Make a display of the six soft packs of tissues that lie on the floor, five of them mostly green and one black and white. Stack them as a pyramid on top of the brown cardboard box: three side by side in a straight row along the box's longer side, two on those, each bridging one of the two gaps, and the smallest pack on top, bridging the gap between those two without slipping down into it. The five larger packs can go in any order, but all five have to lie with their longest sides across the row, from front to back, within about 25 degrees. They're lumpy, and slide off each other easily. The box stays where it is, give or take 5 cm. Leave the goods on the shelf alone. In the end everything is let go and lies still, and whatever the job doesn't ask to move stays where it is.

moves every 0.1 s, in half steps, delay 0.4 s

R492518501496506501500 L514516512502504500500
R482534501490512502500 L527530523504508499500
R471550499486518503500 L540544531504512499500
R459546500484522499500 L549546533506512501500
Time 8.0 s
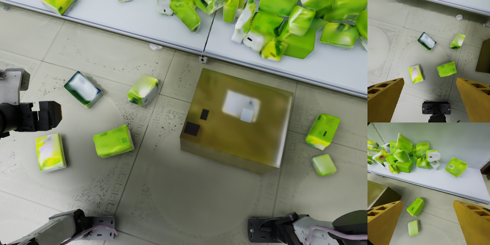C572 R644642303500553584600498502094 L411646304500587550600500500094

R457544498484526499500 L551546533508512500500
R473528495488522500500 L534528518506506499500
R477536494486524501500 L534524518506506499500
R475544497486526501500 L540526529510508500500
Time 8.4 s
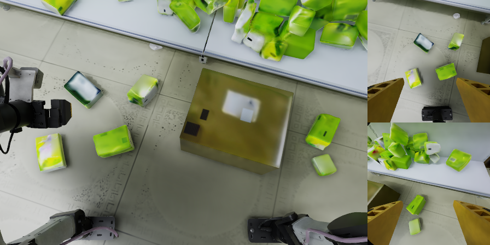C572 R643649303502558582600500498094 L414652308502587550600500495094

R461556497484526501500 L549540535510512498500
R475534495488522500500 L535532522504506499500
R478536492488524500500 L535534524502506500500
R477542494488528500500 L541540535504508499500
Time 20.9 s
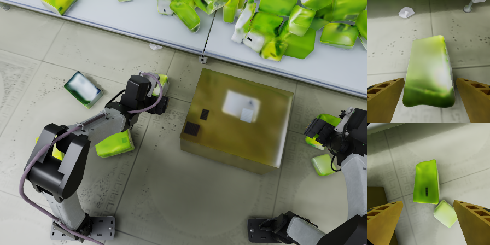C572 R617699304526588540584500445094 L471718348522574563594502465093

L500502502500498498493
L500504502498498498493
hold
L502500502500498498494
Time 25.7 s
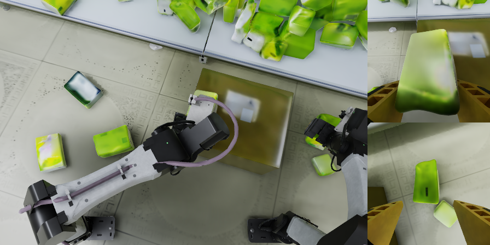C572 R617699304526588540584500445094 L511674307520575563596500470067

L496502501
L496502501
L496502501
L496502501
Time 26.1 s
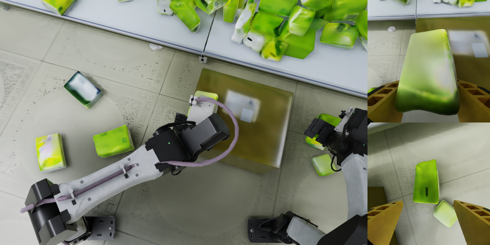C572 R617699304526588540584500445094 L512676307519575563596500470067

hold
hold
hold
hold
hold
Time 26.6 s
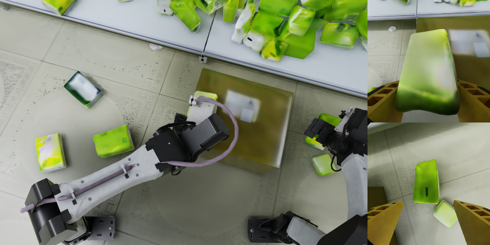C572 R617699304526588540584500445094 L511676307519575564596501471067

L500506500
L500514500
L500512498500500500521
L498504498500500500521
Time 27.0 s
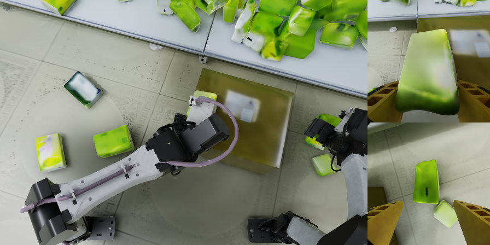C572 R617699304526588540584500445094 L511676307518574564596502471067

L498500498500500500517
L497500496
L499486496
L500474498
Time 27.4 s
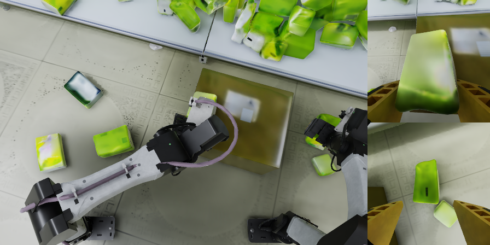C572 R617699304526588540584500445094 L511678308518574565596502471078

L502452498
L511428502501502494500
L513414504502502491507
L513414504501502494507
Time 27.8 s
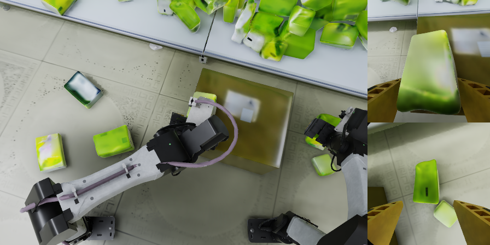C572 R617699304526588540584500445094 L510678307517574565596504471086

L508418499501504494500
L504424497501506494500
L475442497499516496500
L451450499499526496500
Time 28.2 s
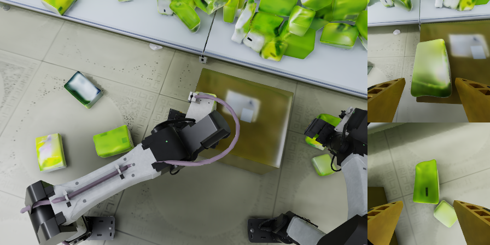C572 R617699304526588540584500445094 L510669307517575564596504471091

L453460499499524496500
L440464495499528494500
L438480493499536496500
L426494494496538499500
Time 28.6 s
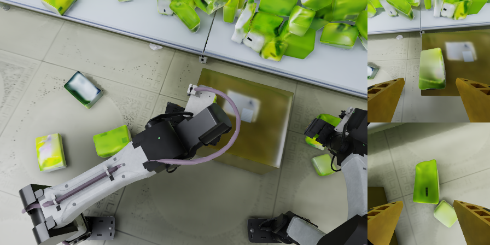C572 R617699304526588540584500445094 L508660307519574565595504468093

L425496492498542498500
L431500489497546496500
L430506487497548496500
L436510484497548494500
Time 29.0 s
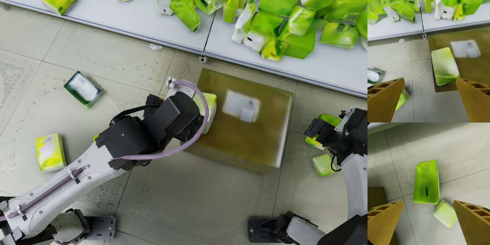C572 R617699304526588540584500445094 L496656309526573563591504458093

L439514481499548494500
L443514478499550492500
L445518478500548492500
L447520475502548489500
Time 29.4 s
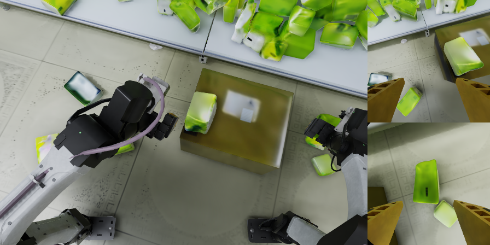C572 R617699304526588540584500445094 L480658312533574559584505446093

L448522475502548489500
L452522474504548487500
L456524470506546487500
L459524467505544485500
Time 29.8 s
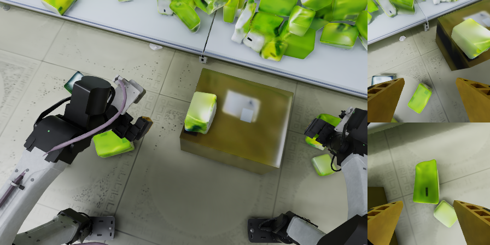C572 R617699304526588540584500445094 L467662312540575553576504435093

L461526467507542484500
L463526468509540482500
L470526471509538484500
L472532473509536482500
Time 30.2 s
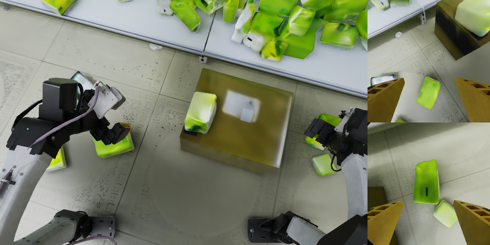C572 R617699304526588540584500445094 L452671311548576544565503424093

L470540473509534482500
L473542475507530482500
L477542474509530482500
L477544476510528480500
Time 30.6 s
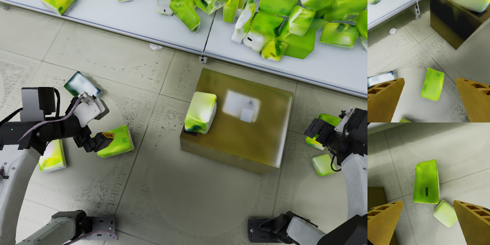C572 R617699304526588540584500445094 L442678307555574538555502416093

L479544475512526479500
L493522483513520481500
L502514487513518481500
L504514489511514482500
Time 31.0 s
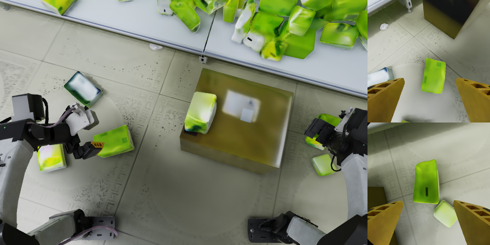C572 R617699304526588540584500445094 L434688303561573531545500411093

L502522487506512480500
L504516489507510482500
L509508496507508482500
L512504500507504484500
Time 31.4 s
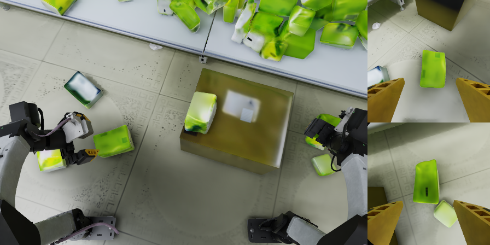C572 R617699304526588540584500445094 L430694301565571528538502407093

L513504502505502483500
L511504502503500483500
L511504504503498483500
L513502504503498483500
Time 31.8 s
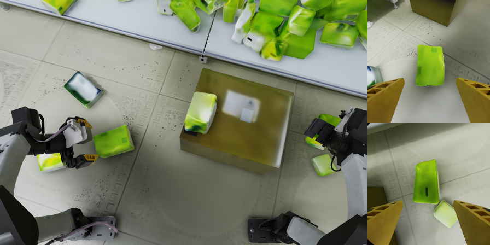C572 R617699304526588540584500445094 L428700298568569524532502405093

L513498504501496484500
L513492504501496484500
L513488504501496484500
L513486504501496484500
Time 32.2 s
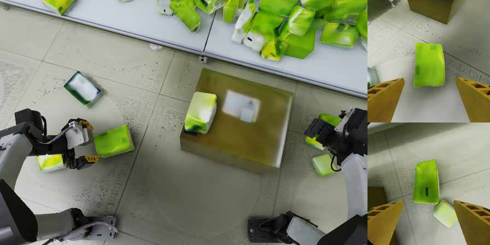C572 R617699304526588540584500445094 L428703298568569524530503405093

L513486504501496484500
L513486504501496484500
L511488502501498486500
L507492503500498490500
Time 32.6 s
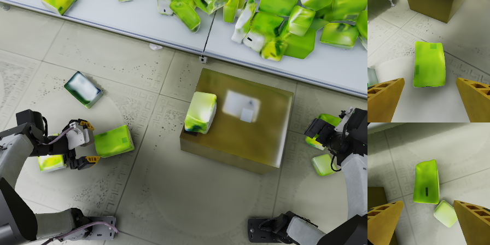C572 R617699304526588540584500445094 L428704298568569524530503405093

L504494501501498494500
L502496502
hold
hold
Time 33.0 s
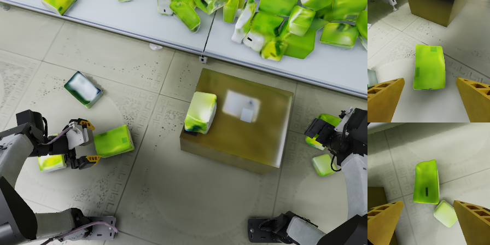C572 R617699304526588540584500445094 L430703299571566525531502405093

hold
hold
L498514500
L496528501
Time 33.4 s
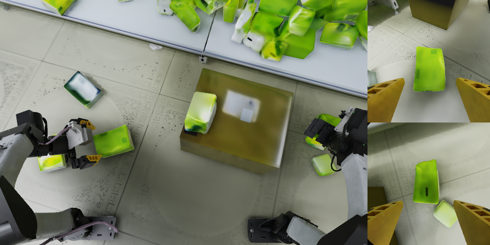C572 R617699304526588540584500445094 L430703299573564525531502405093

L496554501498502500500
L496574501
L500570498
L501556496
L499536496
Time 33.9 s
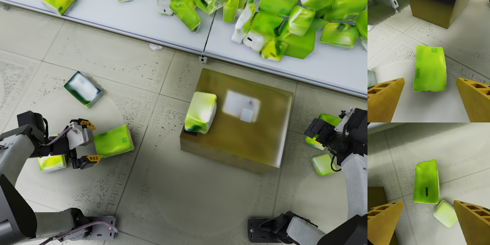C572 R617699304526588540584500445094 L430705299573564526532502405093

L500528498
L500516498
L500510500
L500506500
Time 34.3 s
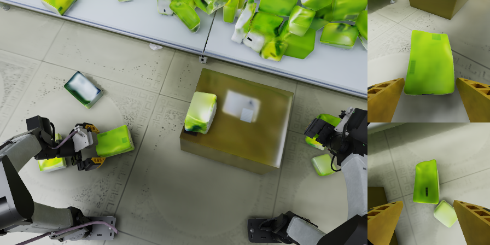C572 R617699304526588540584500445094 L430716299573564525532500405093

L500506500
L500506500502502502494
L500506500502502502494
L500504500500502502494
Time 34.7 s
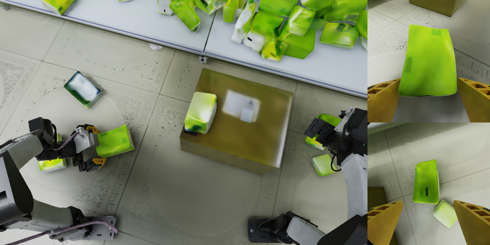C572 R617699304526588540584500445094 L430718299573564525532500405093

hold
L500502500500502502460
L500500500500502502460
L500500500500502502460
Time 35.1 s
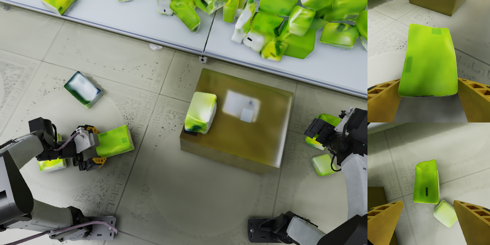C572 R617699304526588540584500445094 L430718299573564525532500405087

L498500500500502502460
L505490503503502495460
L509482504504502491490
L513458506506494487490
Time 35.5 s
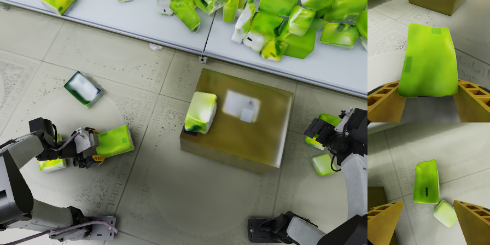C572 R617699304526588540584500445094 L430718299573564525532501405070

L515436505507486484490
L523410504509480484490
L532394498507478484490
L538392495503478483490
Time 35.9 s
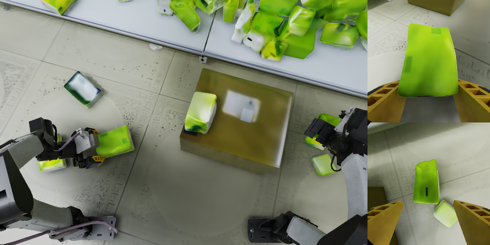C572 R617699304526588540584500445094 L430718299574563524531501405070

L533420494497484482490
L537426489495484483490
L542424486495486485490
L548408485497486486490
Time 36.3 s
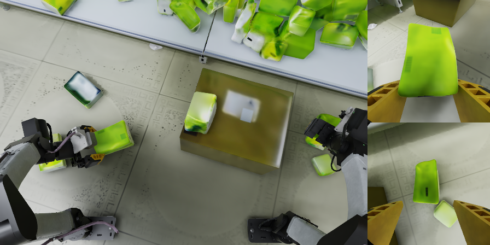C572 R617699304526588540584500445094 L432707299572561534538506408070

L538428487495488487490
L538432487494488489490
L541426488494488491490
L546410485499486492490
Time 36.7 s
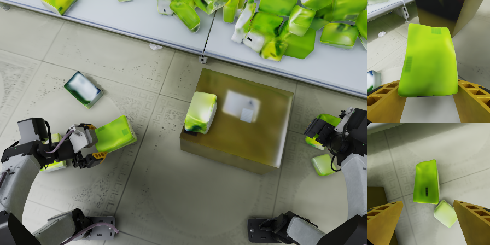C572 R617699304526588540584500445094 L437696298572558539544505410070

L533422494499486492490
L534420496499486494490
L540420495497486494490
L547408489501484496490
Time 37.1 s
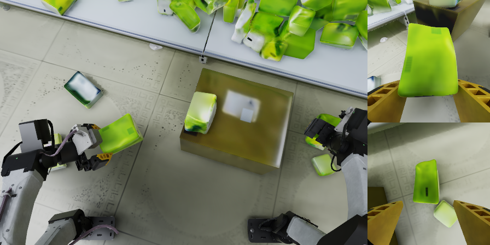C572 R617699304526588540584500445094 L444687295572557540547503412070

L533420494501484496490
L534422496501482496490
L540422495499482496490
L549412491503482495490
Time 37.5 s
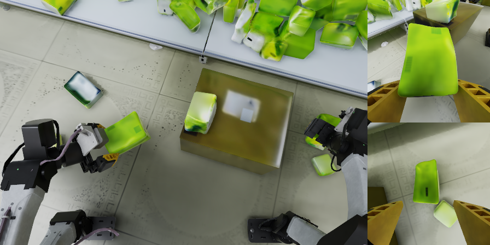C572 R617699304526588540584500445094 L451679292572556541549501413070

L532420498505482495490
L532422498505478495490
L540422495505478495490
L551412490507478495490
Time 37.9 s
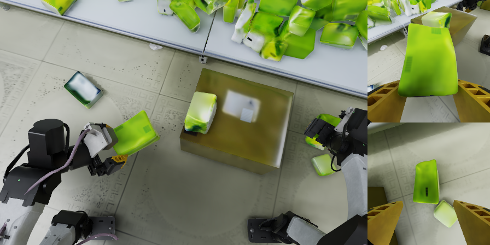C572 R617699304526588540584500445094 L459670289570557542551500414070

L531424500507478493490
L531428504505474493490
L541430502505474493490
L556420496507476493490
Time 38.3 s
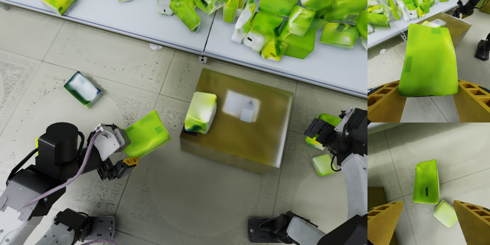C572 R617699304526588540584500445094 L468663286569558543552500415070

L533430504506474491490
L532432506506472491490
L541434502506470491490
L558428497506472491490
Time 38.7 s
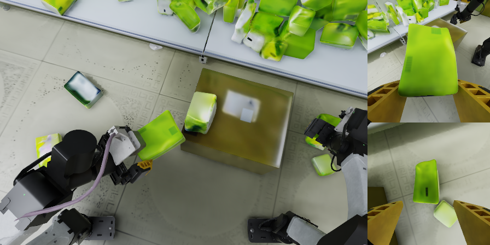C572 R617699304526588540584500445094 L477656283567558545555501416070

L537438503506474491490
L536442509506470489490
L546444506506470489490
L565442498506470489490
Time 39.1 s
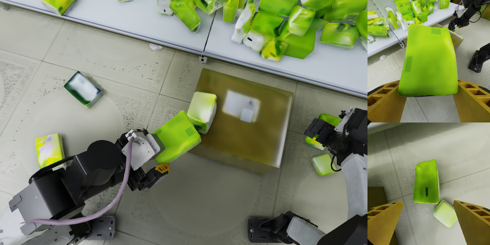C572 R617699304526588540584500445094 L487651280565559548558502419070

L543448504506472489490
L542454508506468487490
L549456509506466487490
L566460506506466487490
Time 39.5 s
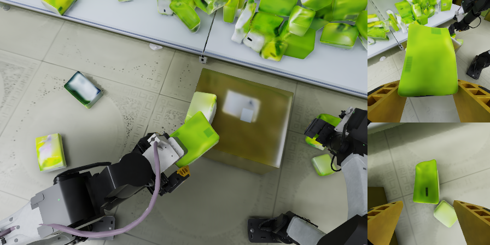C572 R617699304526588540584500445094 L496648278562559552562503422070

L544466508506470487490
L541476515506468487490
L546478520505464485490
L563486519506462487490
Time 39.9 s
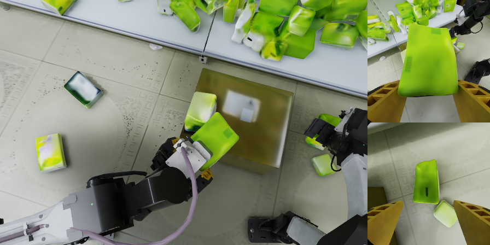C572 R617699304526588540584500445094 L509647276557559557569504427070

L544486516504468487490
R500502502502502498500 L533496524504466487490
R501506504506502497500 L529498535502462487490
R499510504507502495500 L538510542502458487490
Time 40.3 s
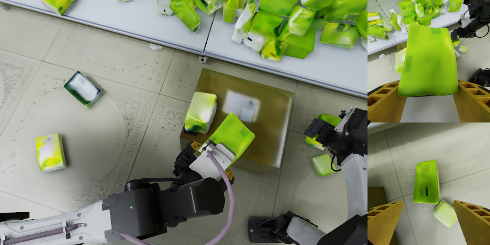C572 R617699304526588540584500445094 L520650276550560563576505435070

R497514496 L527506534504464489490
R497516496505502495500 L512510542502464489490
R500516500508502490500 L502508555502460487490
R500522498508502490500 L505510560500460488490
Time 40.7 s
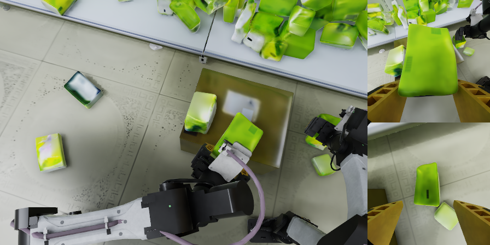C572 R618699305528586543584500445094 L528657278541562567583506444070

R499514494507504493500 L499504557502464489490
R501524494505504493500 L494502556504472489490
R501532494505504493500 L491492551508478486490
R500538492 L489490551508482486490
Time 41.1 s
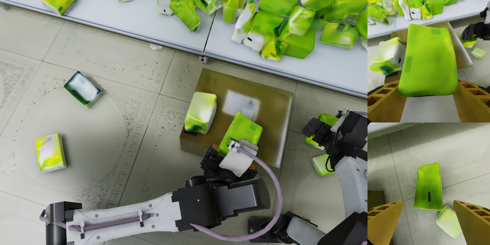C572 R617703306530583547584501446094 L532666281531566569589506455070

R500540488 L486498543507484493490
R500538490 L482506536506488497490
R500532492 L488504531507490497490
R500530492 L487506527506492499490
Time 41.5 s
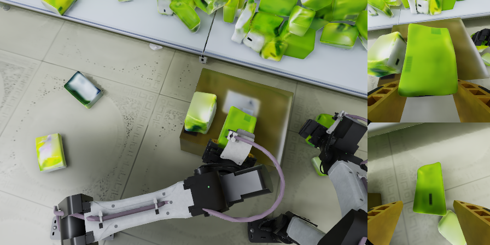C572 R617706307533579551584501445094 L533671288525567570593503464070

R498528490 L487502527506492499490
R498526490 L489498527506494499490
R500526490 L488502525506494499490
R500526492 L486504525504494501490
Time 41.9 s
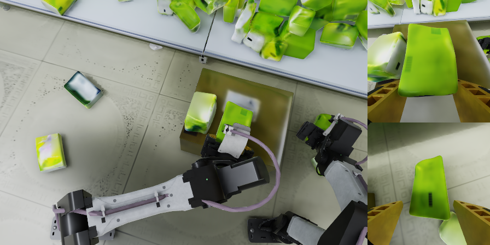C572 R617710307533579551584500445094 L532674292524566571594502467070

R500522490 L485502519504494501490
R500516490 L485502517504494501490
R500510492 L485502515504494501490
R500510492 L482500514503494504490
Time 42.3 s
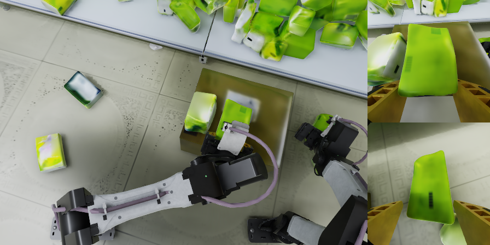C572 R617713307533579551584500445094 L532675294524565572595501467070

R500510492 L482500514503494504490
R500510492 L482498514503494504490
R501508494 L484498513503494504490
R501504496 L486498511503496504490
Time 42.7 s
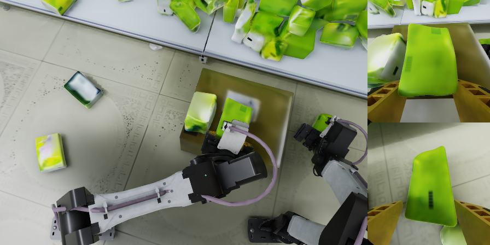C572 R617714307533580551584500445094 L532675294525565572595500468069

L489498506
L493498503
L494496501
L494496501
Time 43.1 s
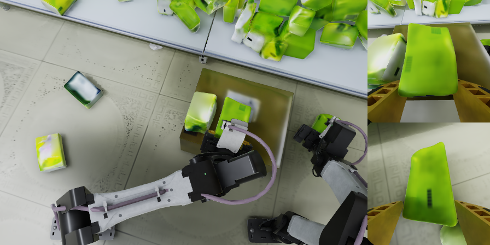C572 R617715306534580549583499445094 L531675295524565572595500468069

L496496501
L496496501
hold
hold
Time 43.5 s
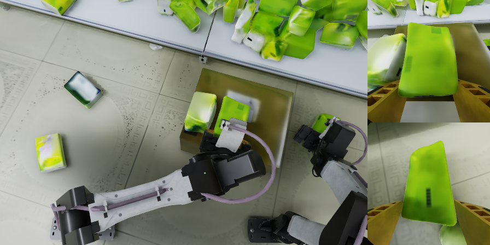C572 R617716306534580549583499444094 L531675296523565573595501469069

hold
hold
hold
hold
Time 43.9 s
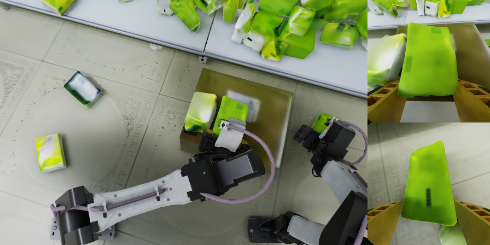C572 R617716306534580549583499444094 L530675296522564573595502470069

hold
R500498500502500500460 L502498500500500498514
R500498500502500500460 L502498500500500498511
R500498500502500500460 L502498500500500498509
R500498500500500500460 L506492499
R503490506506500497460 L508478499
R508480513511500494460 L510464500
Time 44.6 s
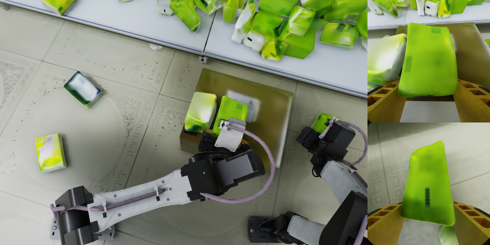C572 R617716306534580549583499444072 L530676296521565573595503470075

R507468513513492492490 L513440502
R507456513515484491490 L519420503502500489500
R503414526517474491490 L521414504502500489514
R499378539520468488490 L521418502502500491514
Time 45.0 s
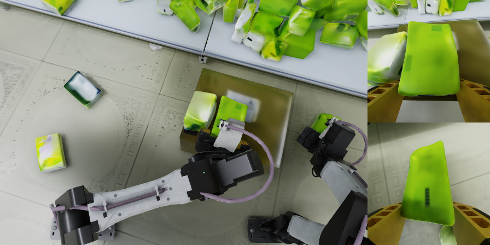C572 R617716306535579550583499444070 L528676296520566573595505470080

R497362549520472488490 L516436499501500494507
R501354559522478488490 L509462494
R496364552519484490490 L504476491
R497398537515488493490 L509488492
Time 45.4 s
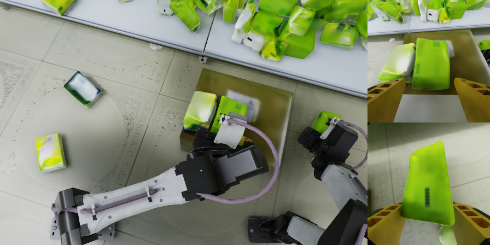C572 R616711306532578554586500449070 L528663296521565573595504470090

R486398533515490493490 L492488491
R479394528511492494490 L472490491499498496500
R473376531513494493490 L451488487497498496500
R488388531517498493490 L462478491499498492500
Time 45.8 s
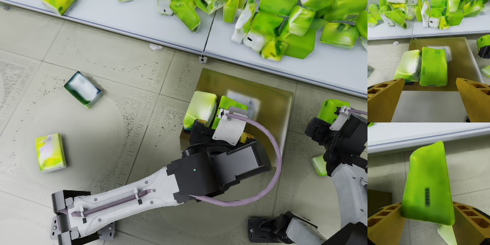C572 R616696311529574560590500456070 L526655295520565573595504470093

R483394519517500493490 L452484495499498492500
R473402507511502494490 L440498497495498495500
R462394503511502494490 L428510497493498497500
R475396509515504493490 L448504496495500493500
